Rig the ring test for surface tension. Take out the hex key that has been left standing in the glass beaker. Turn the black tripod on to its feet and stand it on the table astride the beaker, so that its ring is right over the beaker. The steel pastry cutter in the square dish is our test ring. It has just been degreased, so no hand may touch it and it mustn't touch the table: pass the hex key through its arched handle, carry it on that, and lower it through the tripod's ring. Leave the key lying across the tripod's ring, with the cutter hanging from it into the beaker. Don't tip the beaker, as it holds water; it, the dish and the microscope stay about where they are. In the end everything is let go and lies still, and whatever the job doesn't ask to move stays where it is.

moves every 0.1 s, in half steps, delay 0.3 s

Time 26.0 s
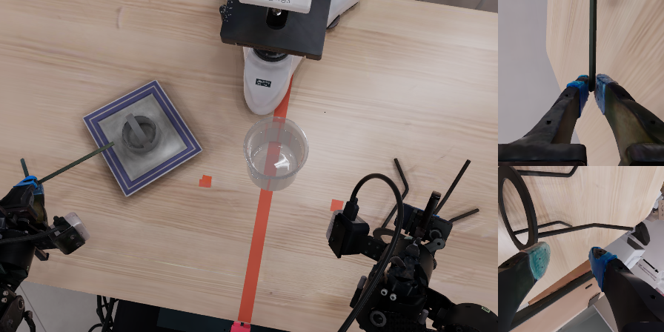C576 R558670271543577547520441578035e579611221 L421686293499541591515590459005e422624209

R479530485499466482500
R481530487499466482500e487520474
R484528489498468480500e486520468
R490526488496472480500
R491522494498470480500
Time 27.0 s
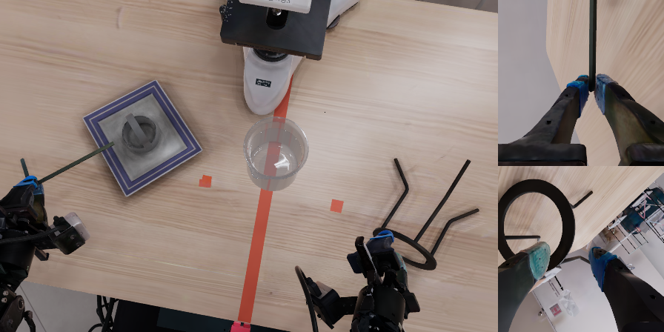C576 R551679268533562571454445570035e575617213 L421686293499541591515590459005e422624209

R495516495496472480500
R498510498498480486500e496504480
R498506500500486490500e493506475
R503508493
R497508492
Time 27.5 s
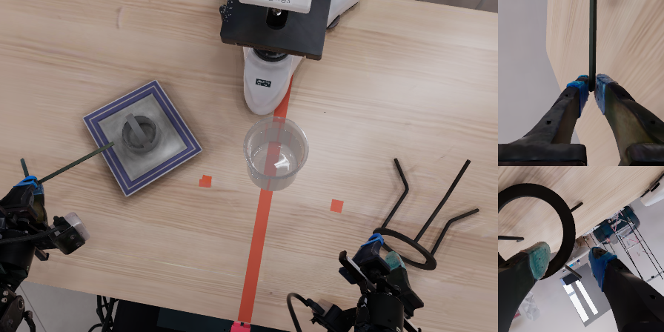C576 R549682268525557578432453556035e574618210 L421686293499541591515590459005e422624209

R496502499
R494502499
R496502499
R495502497
R496502499
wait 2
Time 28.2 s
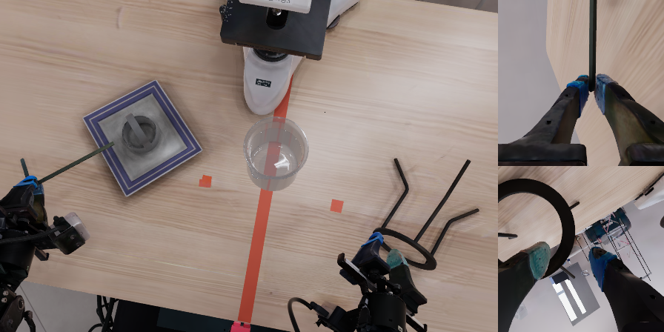C576 R550682268525556579428456554035e574618208 L421686293499541591515590459005e422624209

hold
hold
R503506506
R504510509
R508518521500500500494
R510522531500500500494e483518497
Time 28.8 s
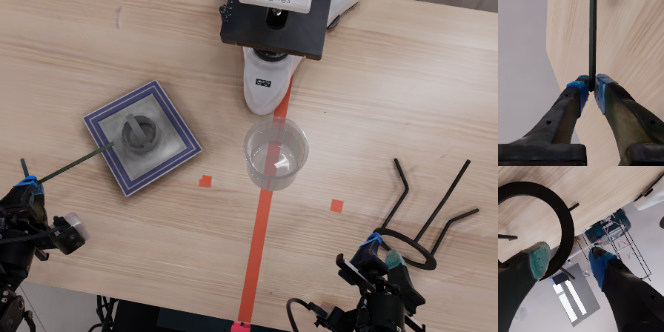C576 R549683268524557579428456554035e573619208 L421686293499541591515590459005e422624209

R512518534e483518495
R512518522
R508514511
R504506511
R502500512502500500471
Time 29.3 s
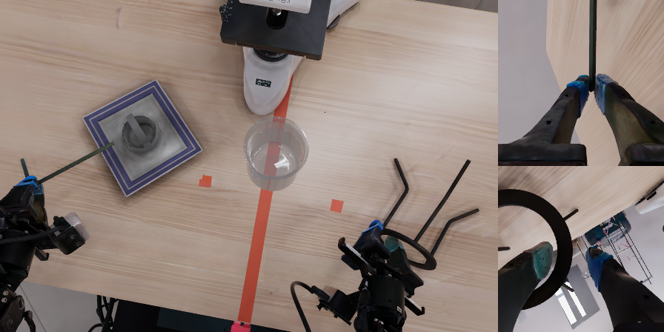C576 R551687274524557579428456554030e571622208 L421686293499541591515590459005e422624209

R501498508502500500471
R501498504502500502484
R501500504502500502484
R500500502500500500484
R498492500
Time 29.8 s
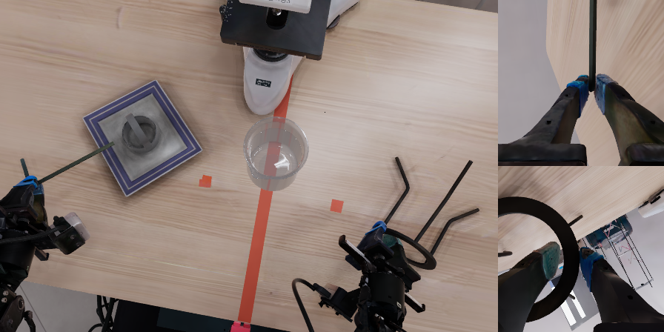C576 R551689275524557578428457554017e570622208 L421686293499541591515590459005e422624209

R496482499500502502490
R494458499500506510490
R489438498501510514486
R488424502502516520486
R485420507503522526486
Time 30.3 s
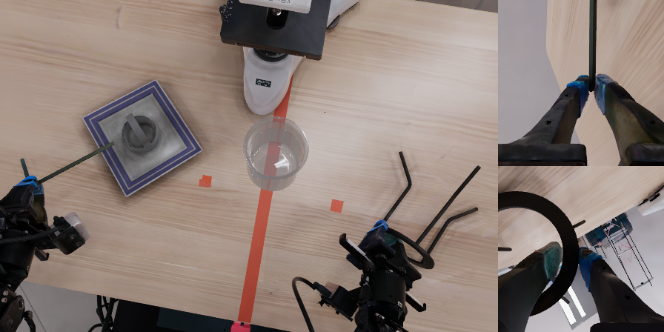C576 R551687275524558578429456555016e571622208 L421686293499541591515590459005e422624209

R487426508505524528490
R489434508505524528490
R493444505501526528490
R495446507503526528490
R496448509503526526490
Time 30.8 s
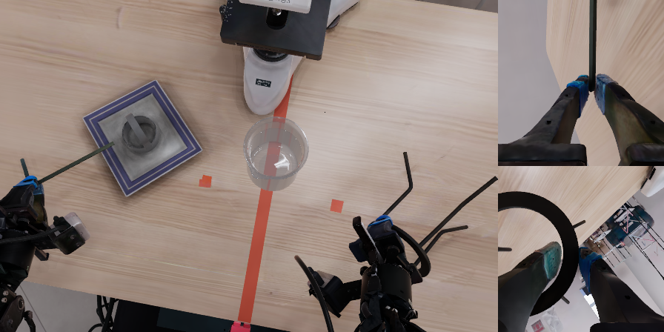C576 R547672274523566571451444567015e575617205 L421686293499541591515590459005e422624209

R496452509501524526490
R494454511503526528490e508492513
R496458509503526528490e511490516
R498458513503524526490
R501458514503526526490
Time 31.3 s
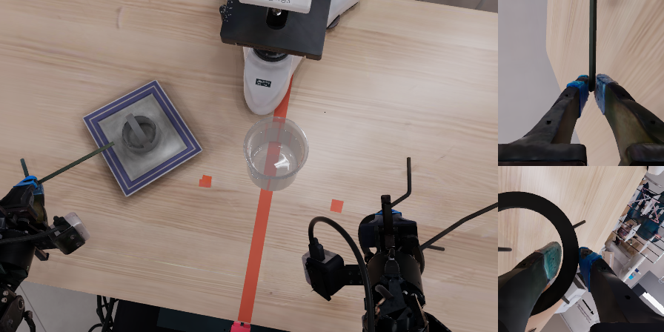C576 R545662274520575564484438577015e574617204 L421686293499541591515590459005e422624209

R499462514505526528490
R497464515503526530490e504496511
R498468513501526528490e505496515
R501468516503526526490
R501470516503526526490
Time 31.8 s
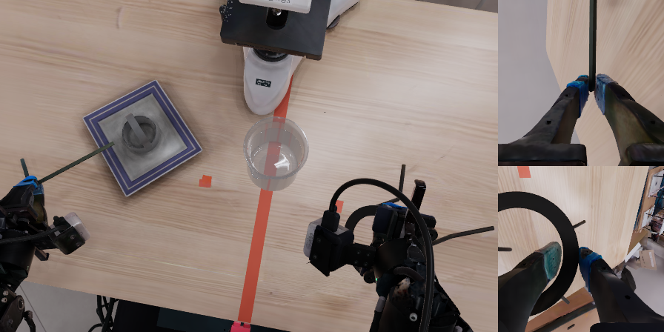C576 R543655274512581558519441579015e575617206 L421686293499541591515590459005e422624209

R499472514501526528490
R497474515501526528490
R499478516501528528490
R499482516501528528490e506492511
R501484516499526529490e510488510
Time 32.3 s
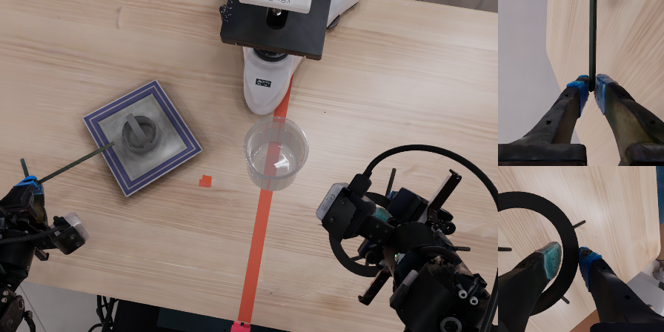C576 R542650276503584554550452572015e575617208 L421686293499541591515590459005e422624209

R503484518499524527490
R502486520501526528490
R502488520501528530490
R499492518499526531490e505496503
R499496516497526531490e505494503
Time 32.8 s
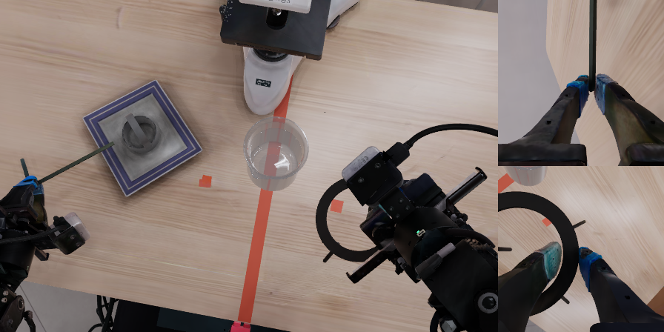C576 R541647279493585552576471558015e575617210 L421686293499541591515590459005e422624209

R503496518497526527490
R502496522499526529490
R496498525499526531490
R498502525499528531490
R498506523497526531490e490510500
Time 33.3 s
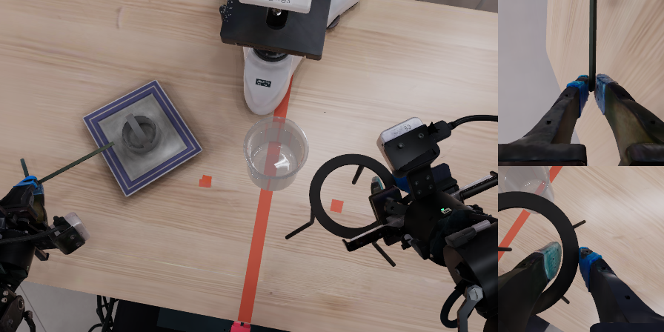C576 R540646283482583553592495539015e574618210 L421686293499541591515590459005e422624209

R500508524497526531490e488512500
R503512526497526531490
R501518530498526533490
R502524532497526531490
R502530534497524529490
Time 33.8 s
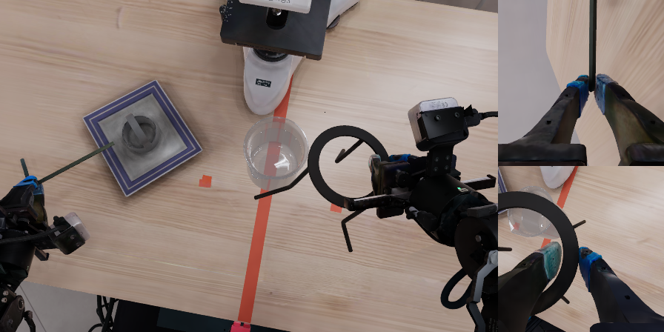C576 R540647290473578557596521517015e570622211 L421686293499541591515590459005e422624209

R499530531498520525490
R498524523499514518490
R495516519500510512490
R495514515501506508490
R492510514501504506490
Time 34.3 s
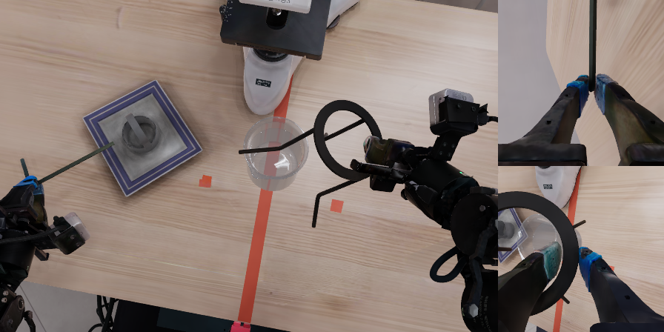C576 R540655297467572560590544497015e564627212 L421686293499541591515590459005e422624209

R492508510501502506490
R492506510
R491506508
R489506506
R489504506
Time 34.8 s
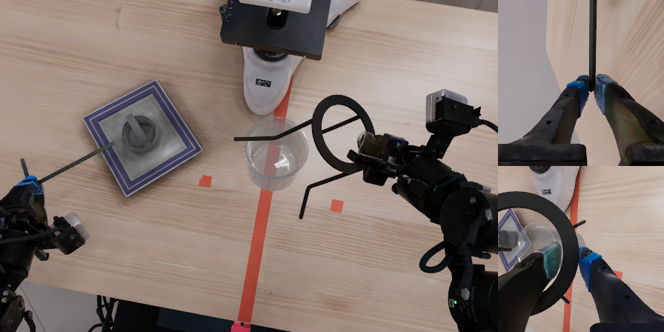C576 R539660299465571562587549492015e561629213 L421686293499541591515590459005e422624209

R492500503
R494496503
R497494505
R496496503
R496494503
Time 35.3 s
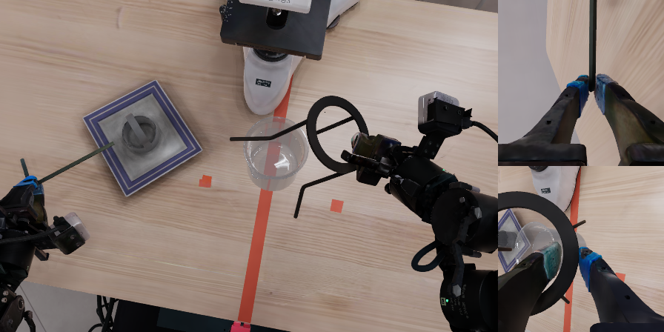C576 R537662299465571562586550492015e560630213 L421686293499541591515590459005e422624209

R496494503
R496496503
R496496503
R498496502
R500496502
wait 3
R498498502504498499490 L505500503
R496498503510496500490 L509502506
R494500503514492499490 L521502516
R490506502516490497490 L533504523
R486514501511494496490 L546504530
